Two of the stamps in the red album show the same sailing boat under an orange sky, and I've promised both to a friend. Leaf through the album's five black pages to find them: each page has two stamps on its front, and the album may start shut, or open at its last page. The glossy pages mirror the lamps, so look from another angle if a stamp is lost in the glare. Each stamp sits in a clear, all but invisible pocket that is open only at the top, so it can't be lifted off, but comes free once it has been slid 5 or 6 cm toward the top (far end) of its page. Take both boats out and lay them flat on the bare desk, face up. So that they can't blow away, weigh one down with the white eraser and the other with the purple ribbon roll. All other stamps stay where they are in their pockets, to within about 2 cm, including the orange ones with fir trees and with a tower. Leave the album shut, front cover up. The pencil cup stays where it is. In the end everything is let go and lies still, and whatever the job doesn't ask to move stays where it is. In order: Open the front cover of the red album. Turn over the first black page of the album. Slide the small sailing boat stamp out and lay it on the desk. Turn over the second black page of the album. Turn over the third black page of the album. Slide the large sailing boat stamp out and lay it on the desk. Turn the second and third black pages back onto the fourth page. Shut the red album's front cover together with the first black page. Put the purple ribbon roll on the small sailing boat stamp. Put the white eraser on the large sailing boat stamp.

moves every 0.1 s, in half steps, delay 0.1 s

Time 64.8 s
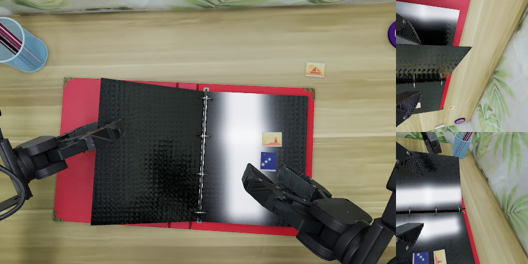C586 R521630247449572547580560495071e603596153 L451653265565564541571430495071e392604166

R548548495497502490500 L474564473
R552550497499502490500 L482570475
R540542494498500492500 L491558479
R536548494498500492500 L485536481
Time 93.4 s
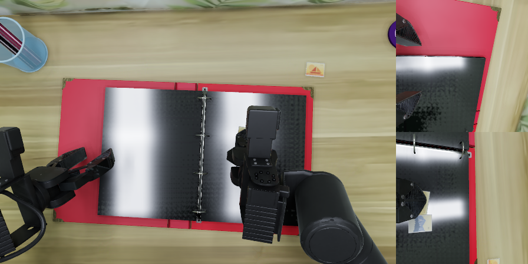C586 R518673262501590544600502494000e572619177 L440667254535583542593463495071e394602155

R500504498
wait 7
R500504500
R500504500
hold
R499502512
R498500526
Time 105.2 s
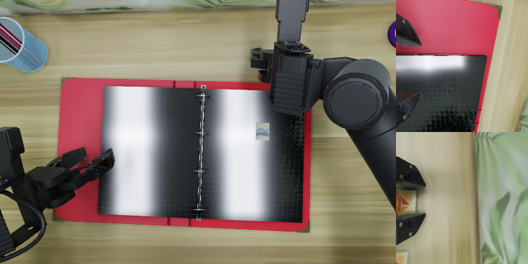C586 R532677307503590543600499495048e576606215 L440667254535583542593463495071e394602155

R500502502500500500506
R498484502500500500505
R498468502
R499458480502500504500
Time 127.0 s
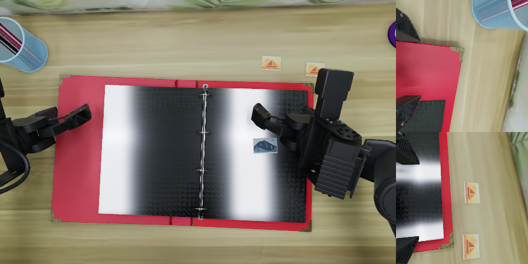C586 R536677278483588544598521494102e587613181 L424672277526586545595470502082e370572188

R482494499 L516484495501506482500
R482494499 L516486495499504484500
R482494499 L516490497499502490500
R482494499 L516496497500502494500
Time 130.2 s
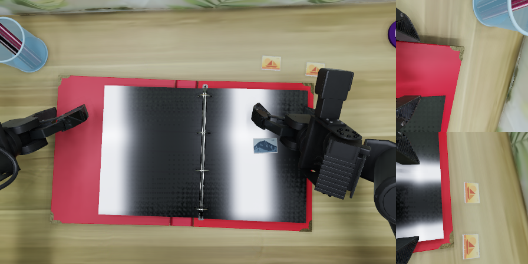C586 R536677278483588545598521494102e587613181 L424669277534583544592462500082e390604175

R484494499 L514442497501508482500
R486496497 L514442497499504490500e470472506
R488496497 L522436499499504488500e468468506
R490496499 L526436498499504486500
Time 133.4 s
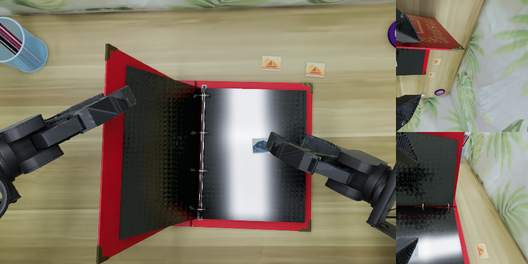C586 R524635259432560542567575501105e597605161 L469612274566556550566425498080e387601177

R466470460500492504500 L532488500
R461470458500492504500 L534488498502500496500
R461472456498492504500 L536488500502500494500
R457468452498492506500 L536490500502498494500
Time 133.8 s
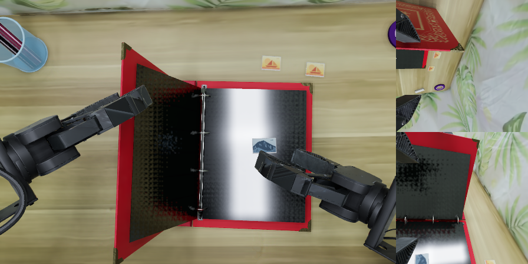C586 R518629252428558539564577504105e596604158 L475610274567554551564423498080e390603178

R459472456500492504500 L534492500
R452472471500492502500 L536490498502500496500
R441470484500492502500 L538488500502500494500
R443470491502494502500 L534488498
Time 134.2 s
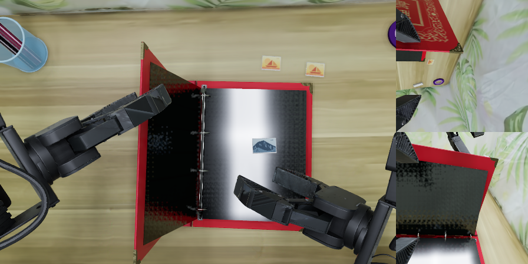C586 R506622245424556534562578507105e595606160 L483609274568551552561421498080e395607180

R442470497502494500500 L534492498
R436468500500494500500e491518555 L538492500
R436466502502494500500 L538492498
R464480500 L552492497
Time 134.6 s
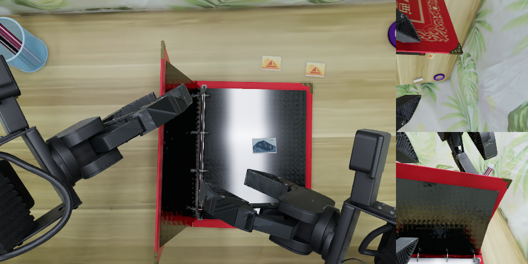C586 R495617245423556531561578509105e593608166 L490608274568551552561421498080e400610182

R488492503 L568492498
R502500504 L558492497
R502502504 L556496497
R502502504 L562504500
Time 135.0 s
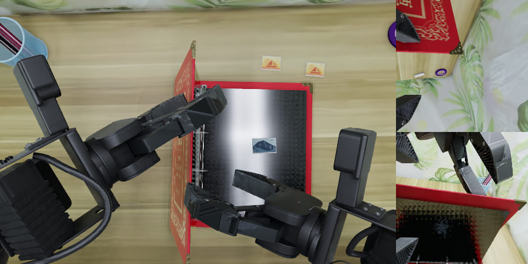C586 R494616245423556531561579510105e593609169 L500607274568551553561421498080e407614186

R502502504 L554504495
R512504501 L554508497
R520506501 L560514500
R518508499 L554512497
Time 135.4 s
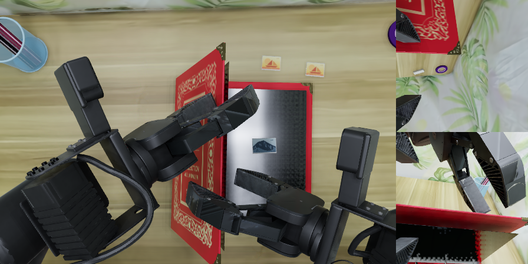C586 R496617245423556532561578510105e593609168 L513609273568551552561421498080e415617188

R508506500 L524506499
R502504498
L472496504502498500500
L446492505504496500500
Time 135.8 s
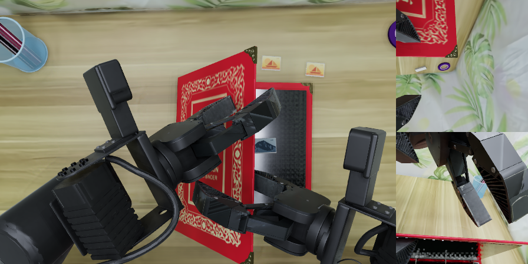C586 R497617245424556532561578510105e595608167 L512609273569550553560420497080e415617187

R514506497 L430492506504494502500
R528512498 L432492504
R548526499498502500500 L432490504502496500500
R560534500498504500500 L430492504504494502500
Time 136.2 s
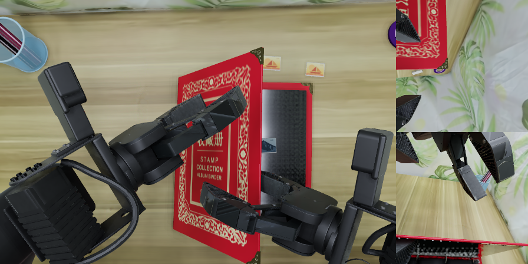C586 R501619245423555531561579511105e596606163 L501607273568549555560420498080e408615183

R566546502498510498500 L436494502504496502500
R564550502500514496500 L440494502502496502500
R548540501498512496500 L454496505
R542544499498512496500 L460502506504496502500
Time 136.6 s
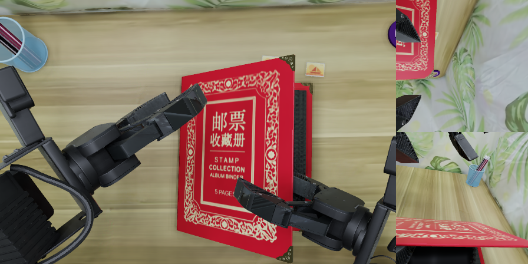C586 R513627246426557537563577506105e596603154 L490606274566549558560420498080e401611178

R542552501500514494500 L458510507506496502500
R542552501500514492500 L458516507504496502500
R538552500500512492500 L458520509502494502500
R540556502500512492500 L457524513502494502500
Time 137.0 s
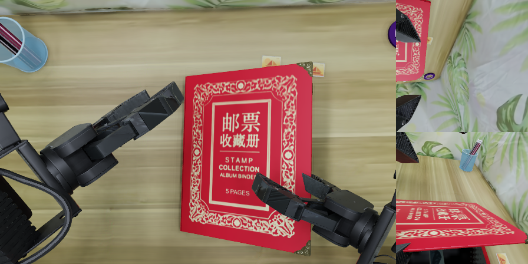C586 R521638246433561543568574501105e591603146 L482607276564546561560420497080e398609173

R538556502498512494500e482494469 L461526512502494502500
R534556498498508496500 L457528513504492504500
R530554496498504496500 L459526510504494504500
R524546497 L463524510502494502500
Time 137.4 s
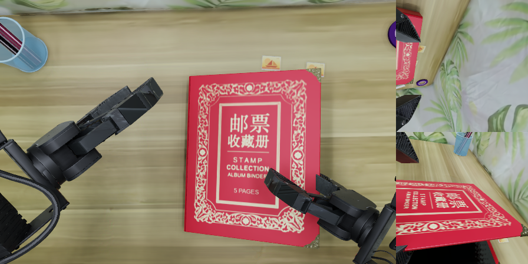C586 R529649247438564546571571497105e589602142 L475612278561545565561421497080e397608169

R512524497 L476516507
R510520497 L490508501
R510524499
R510524499
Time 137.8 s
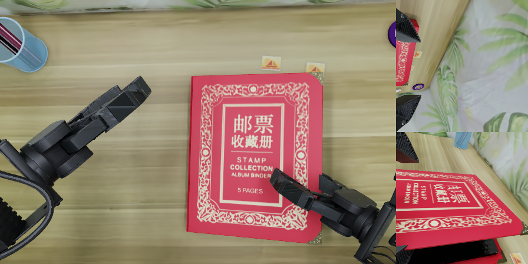C586 R532655247439564546571570496105e588602141 L472614279560545566562421498080e396607166

R506518498
R504514498
R502510498
R502508500
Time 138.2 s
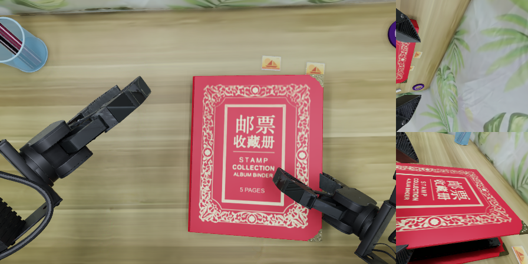C586 R533658246439564546571570496105e588602141 L472614279560545566562421498080e396607166

R500510500
R500512500
R500510500
R498508500
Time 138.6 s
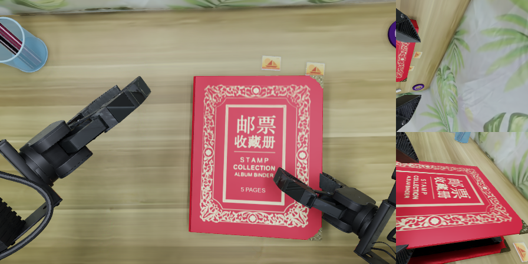C586 R534660246439564546571570496105e588602141 L472614279560545566562421498080e396607166

hold
hold
R496496500
R496496500
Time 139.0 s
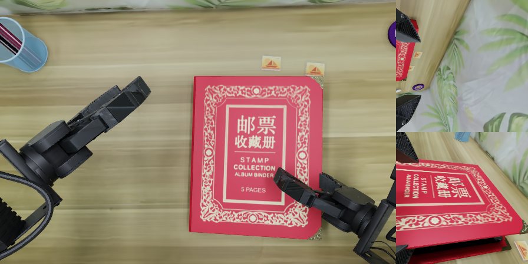C586 R533661246439564546571571496105e588602141 L472614279560545566562421498080e396607166

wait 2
R500504500
R504510500
R512514499
R518512499
R526508498
